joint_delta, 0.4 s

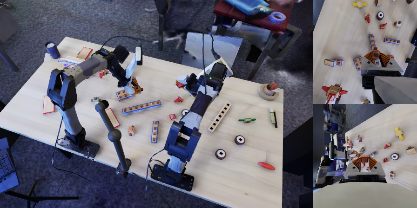R joints -10 88 87 -64 -49 9, 356 -166 263, 41 69 -60, 6 -68 -73, 30. L joints -15 99 84 -60 28 48, 337 63 150, 9 -51 -85, -93 -35 11, 31. Camera -246 -248 1037, 51 17 -85, 32 -95 0

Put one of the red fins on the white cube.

R500500500500500500470 L536388375497402333469
